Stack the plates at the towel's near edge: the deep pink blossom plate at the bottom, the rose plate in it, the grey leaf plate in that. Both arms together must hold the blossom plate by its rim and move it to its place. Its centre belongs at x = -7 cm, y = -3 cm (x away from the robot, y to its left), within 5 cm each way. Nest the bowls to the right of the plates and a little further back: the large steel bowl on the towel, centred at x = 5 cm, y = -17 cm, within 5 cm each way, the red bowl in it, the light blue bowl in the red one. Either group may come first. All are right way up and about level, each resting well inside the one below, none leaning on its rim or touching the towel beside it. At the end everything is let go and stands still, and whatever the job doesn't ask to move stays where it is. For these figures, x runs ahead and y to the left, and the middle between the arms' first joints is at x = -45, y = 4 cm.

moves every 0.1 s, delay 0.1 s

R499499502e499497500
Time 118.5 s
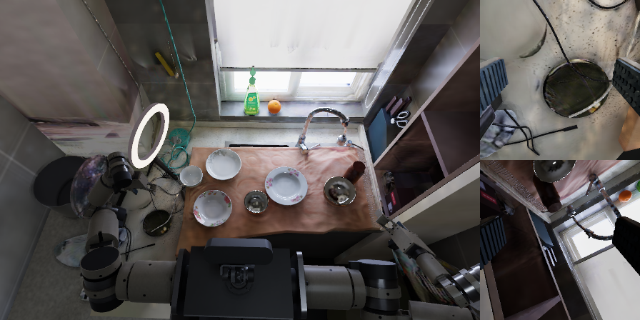C560 R619722323501564577415460535076e666698233 L390786370501600500600499494076e356751340

R496497507499500499500e495487501
R492496513497500497500e489474504
R488496520496499496500e484463508
R484496528496498495500e478455514
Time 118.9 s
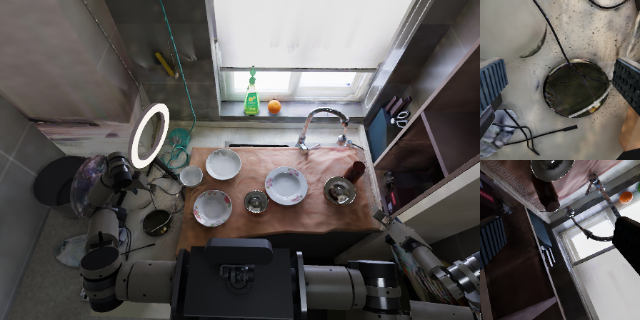C560 R616720329503566575414464535076e661688236 L390786370501600500600499494076e356751340

R479499536495498494500e471448523
R473504542494496492500e464444533
R467512547494494491500e457446543
R460521551494492491500e451451553
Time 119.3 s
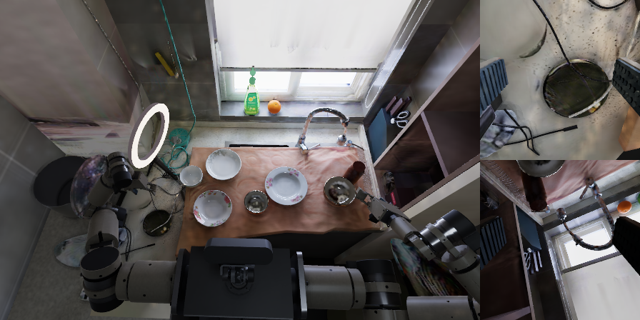C560 R605721347505571570408475531076e647668250 L390786370501600500600499494076e356751340

R453531552493490491500e446458563
R446542549493488491500e442469569
R439553544494485492500e439482572
R434562535493483494500e439494571
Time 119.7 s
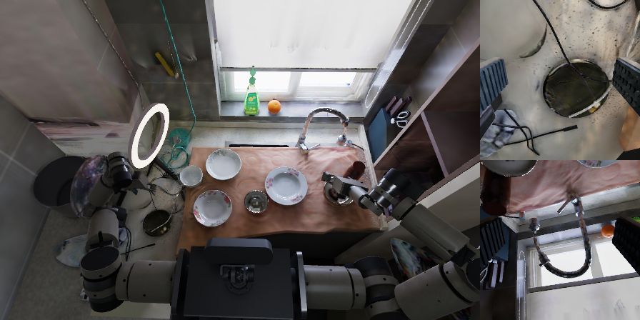C560 R581738370501576565402489515076e624655277 L390786370501600500600499494076e356751340

R431568524493482495500e439506567
R429570512493482497500e441515561
R430569499493482499500e446522552
R435564490493483500500e452526543
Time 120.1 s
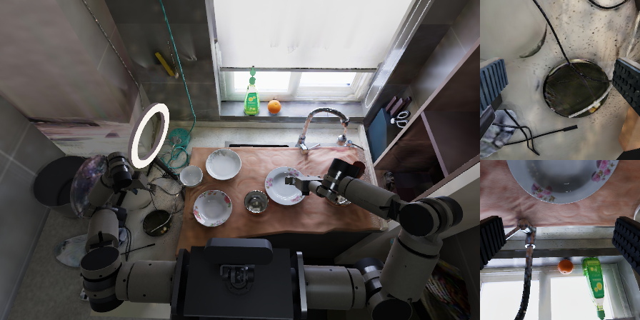C560 R551766377487582555401493488076e601658303 L390786370501600500600499494076e356751340

R442556484494485501500e458526533
R452545481495487502500e466523524
R465533482496491502500e476518516
R480519489498495501500e486511509
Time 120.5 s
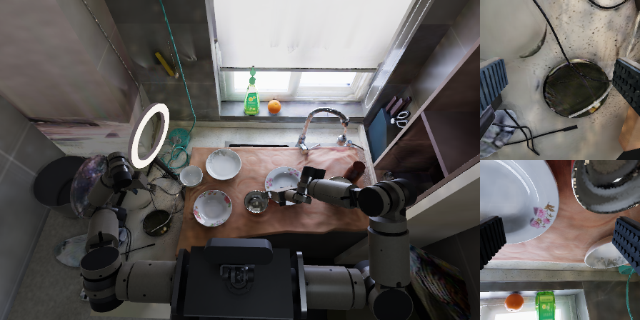C560 R529786371475586545405488470076e587667315 L390786370501600500600499494076e356751340

R493507496e495504503
hold
hold
hold
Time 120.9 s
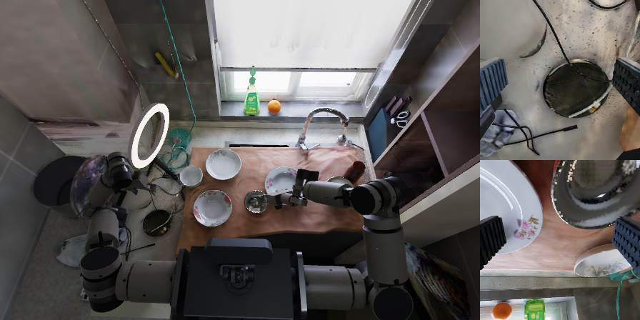C560 R528788370474586544406488469076e584669317 L390786370501600500600499494076e356751340

hold
R500503500500500500460
R500506500500500500460
R500508500500500500464
R500507500500500500482
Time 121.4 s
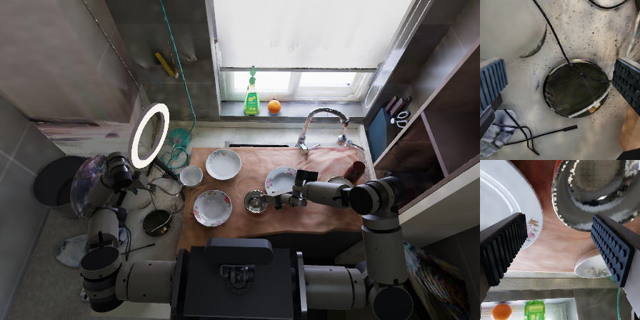C560 R527790370474586544406488468036e583670317 L390786370501600500600499494076e356751340

R500506500
R500506500
R500505500
R500504500
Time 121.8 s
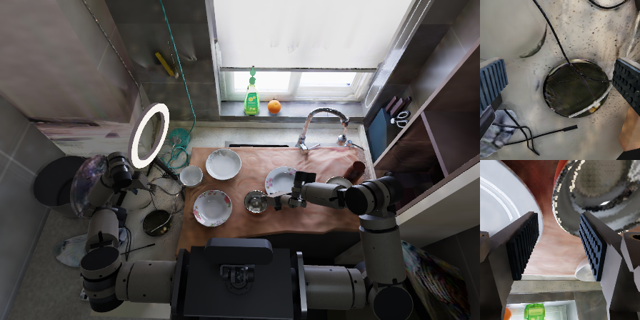C560 R527792370474586544406488468033e581671317 L390786370501600500600499494076e356751340

R500504500
R500504500
R500504499
R500503499
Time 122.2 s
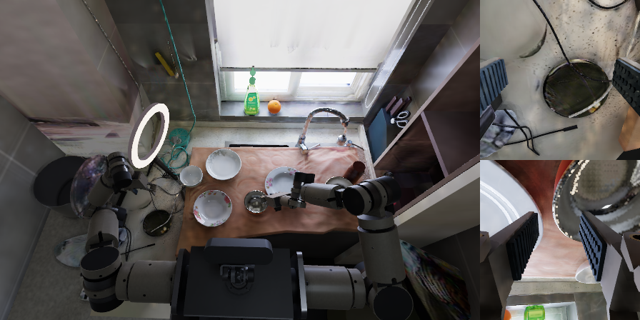C560 R527794370474586544406488468033e579671317 L390786370501600500600499494076e356751340

R500502500
R500502500
R500503500
R500503500
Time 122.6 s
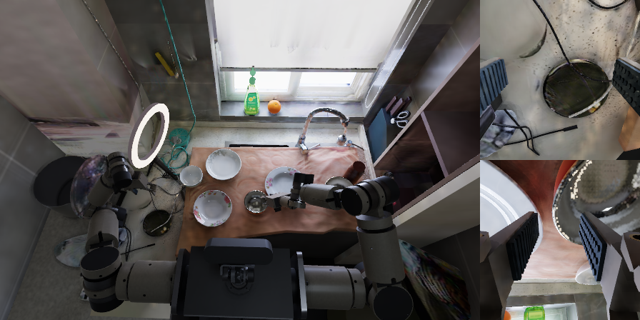C560 R527795370474586544406488468033e578672317 L390786370501600500600499494076e356751340

R500503500
R500502500
R500502500
R500503500
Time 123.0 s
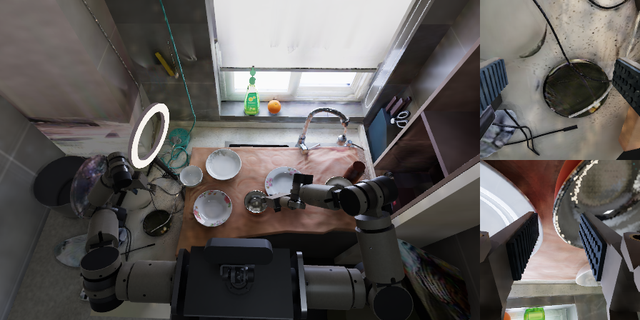C560 R527796370474586544406488468033e577672318 L390786370501600500600499494076e356751340

R500503500
R500502500
hold
hold
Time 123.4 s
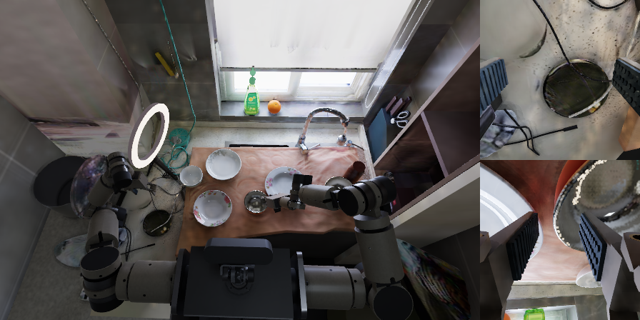C560 R527796370474586544406488468033e577673318 L390786370501600500600499494076e356751340

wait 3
R500501500500500500468
R500501500500500500468
R500500500500500500479
R500500500500500500495
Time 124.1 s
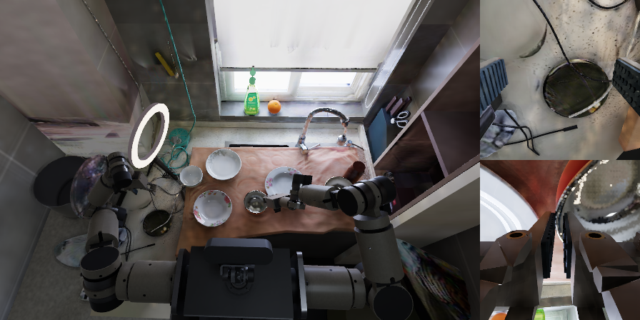C560 R527797370474586544406488469006e577672318 L390786370501600500600499494076e356751340

R500500500500500500495
R500500500500500500495
R500494500
R500488500
R500486500
R500486500
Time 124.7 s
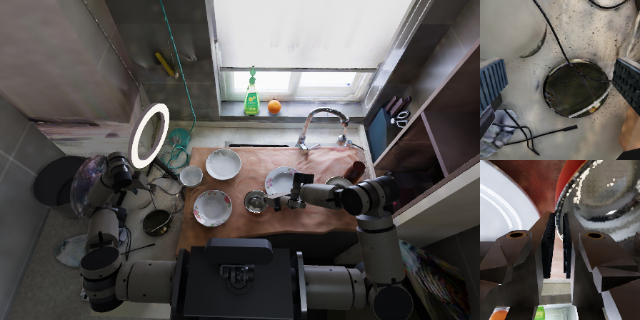C560 R527793370474586544406488469006e580671317 L390786370501600500600499494076e356751340

R500485500
R499491501
R499498501
hold
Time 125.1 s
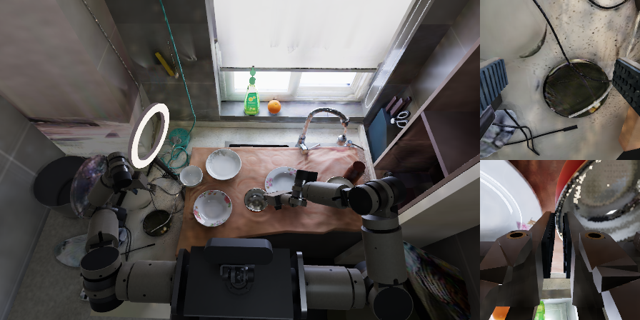C560 R527789370474586544406488468006e583670317 L390786370501600500600499494076e356751340

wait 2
R499500503e501501502
R497499511501501500495e500504505
R494497523502503500495e499508509
R491497532502504500495e498513514
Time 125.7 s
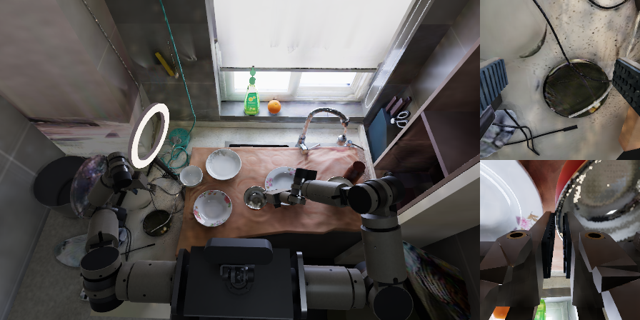C560 R526788375475585546405489470006e583672320 L390786370501600500600499494076e356751340

R490497538502505500495e497517517
R491497542502506500495e497520518
R493498544502507500495e497522519
R496499544501509501495e497524519
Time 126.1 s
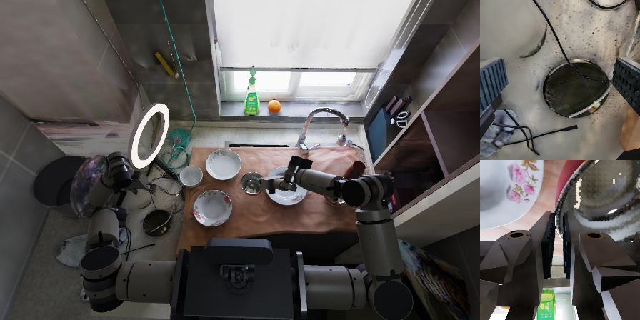C560 R524787394480584551403490479006e582680327 L390786370501600500600499494076e356751340

R499501541499509501495e497525518
R503503537498509501495e497526517
R507505532498510501495e497524514
R509506527498509501495e497522512
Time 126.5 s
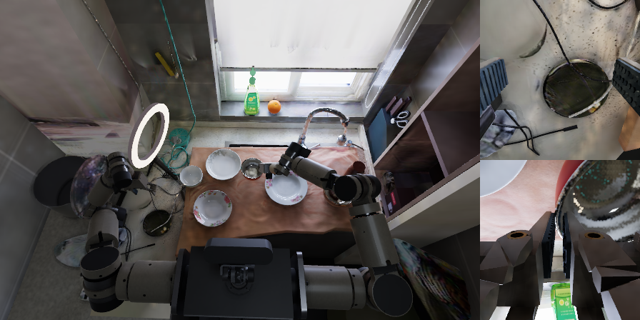C560 R526788410487584552401489494005e581690334 L390786370501600500600499494076e356751340

R508506520497507500495e497519510
R507506514497506500495e497515507
R504504508499504501495e499508504
R501502502e500503501
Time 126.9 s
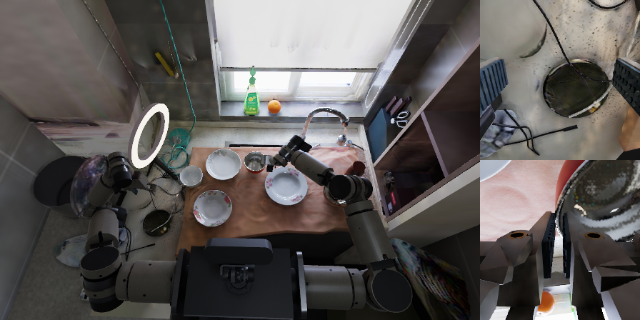C560 R529790417491586551401488503005e580696337 L390786370501600500600499494076e356751340

hold
hold
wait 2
R500502500
R500503501
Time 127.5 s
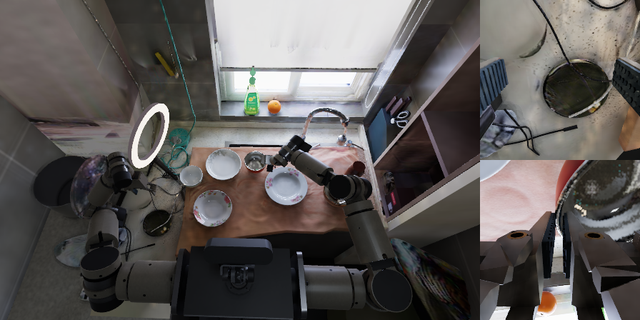C560 R529790417491586551401488503005e580697337 L390786370501600500600499494076e356751340

R500504501
R499504500
R499503500
R500503500
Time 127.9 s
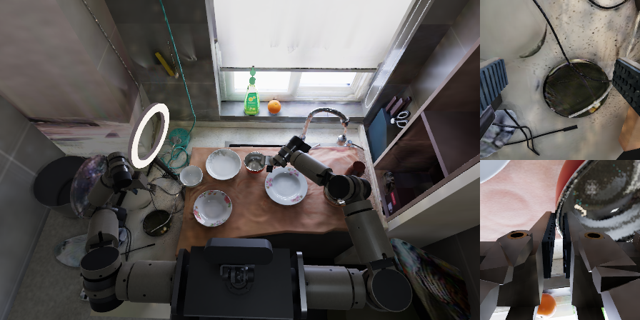C560 R528792417491586551401488503005e580698337 L390786370501600500600499494076e356751340

R500503500
R500503501
R500502501
R500502500
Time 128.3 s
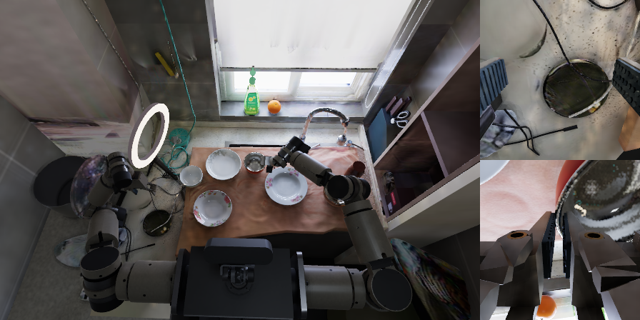C560 R528793417491586551401488503005e580698338 L390786370501600500600499494076e356751340

R500502500
R500503500
R499503500
R499502500
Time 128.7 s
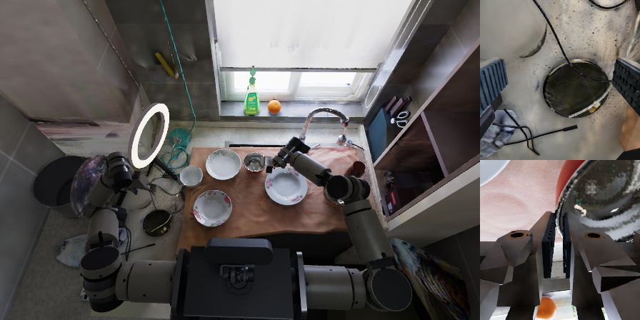C560 R528794417491586551401488503005e579699338 L390786370501600500600499494076e356751340

R500502500
R500502501
R500502501
hold
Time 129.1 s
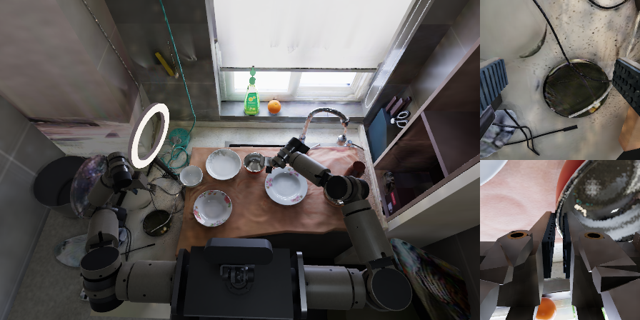C560 R528795417491586551401487503005e579699338 L390786370501600500600499494076e356751340

hold
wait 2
R500501499500499500519
R500501500500499500519
R501500500500500500516
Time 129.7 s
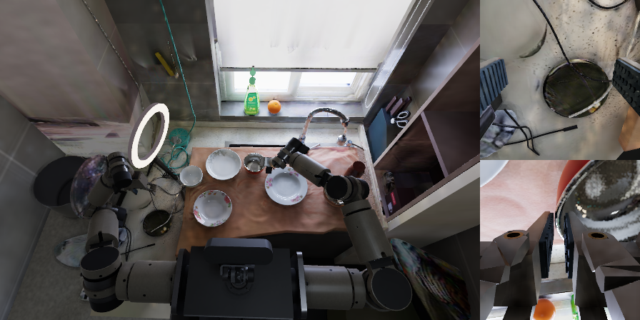C560 R528795417491586551401488502021e579700338 L390786370501600500600499494076e356751340

hold
hold
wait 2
R500494500
R500488500
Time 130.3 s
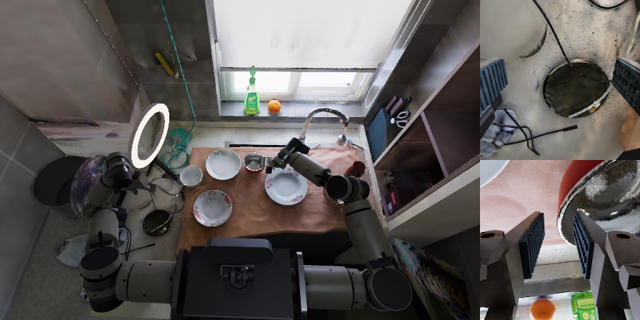C560 R528794417491586551401488503023e580699338 L390786370501600500600499494076e356751340

R501486500
R501486500
R500489500
R500495500
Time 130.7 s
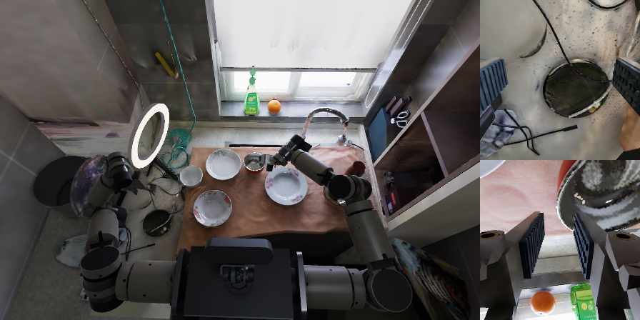C560 R528789417491586551401488503023e580696337 L390786370501600500600499494076e356751340

R500498501
hold
hold
hold
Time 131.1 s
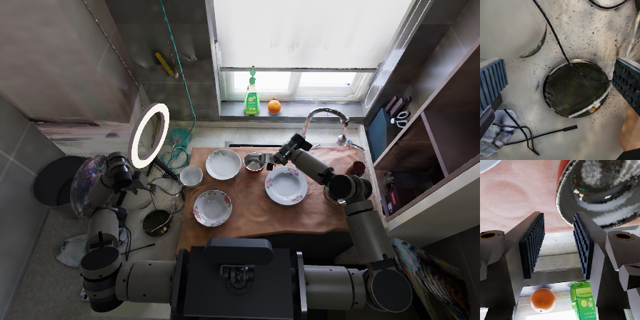C560 R528788417491586551401488503023e581696337 L390786370501600500600499494076e356751340

hold
R501501499499501500500e499501500
R505502499498504501500e501501501
R510502500497508504500e505501502
R514503500495513506500e508500503
R518504499494517507500e510501504
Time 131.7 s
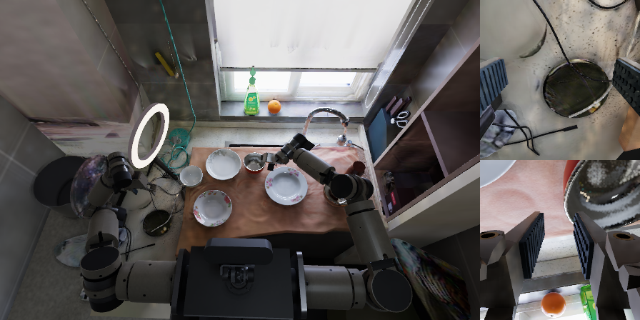C560 R532789417492588547403483516023e583696338 L390786370501600500600499494076e356751340

R521505498493520508500e513501504
R525506497492522509500e515501504
R527506496491525511500e517501505
R528506495489528512500e518501505
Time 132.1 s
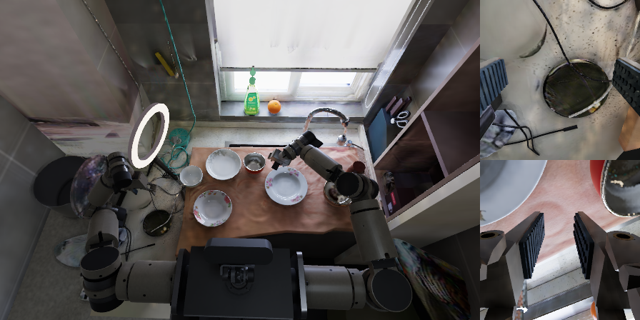C560 R542792415493592539417473550023e589697339 L390786370501600500600499494076e356751340

R529506493489530512500e519502505
R529505492488532511500e521503504
R528504490487534512500e521503504
R528504490487535512500e523502503
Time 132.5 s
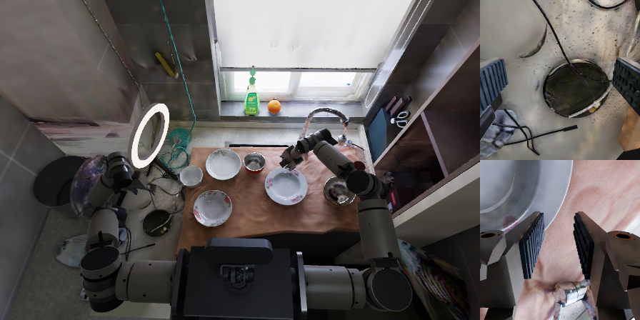C560 R554794411491596525457473586023e598698341 L390786370501600500600499494076e356751340

R528502489487535511500e524502502
R525501488486536511500e525502502
R523499487485536511500e525503501
R522497488486535511500e525502499
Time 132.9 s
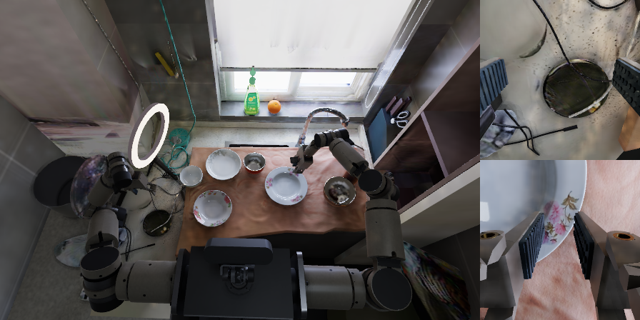C560 R565794405484598511513491599023e608699341 L390786370501600500600499494076e356751340

R521496488486535510500e525501498
R520495488485534509500e523502498
R517493489485532509500e522503498
R516492490485530509500e522503497
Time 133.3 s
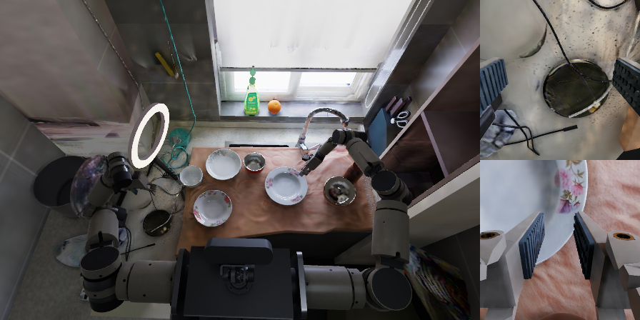C560 R573792399472596501560517578023e618700340 L390786370501600500600499494076e356751340

R514492491486528508500e520503497
R513492492486526507500e519502496
R511491492487523506500e517502496
R511491494488521505500e516501496
